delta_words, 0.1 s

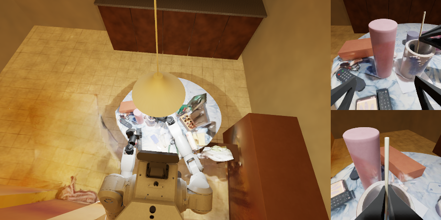R -108 1291 563, -85 30 43, 45 0 89, 4. L -240 1269 416, 9 34 93, 100 0 -9, 89. Camera 1480, 2 90 43, 100 -2 0

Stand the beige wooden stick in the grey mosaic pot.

R right 0 open 26
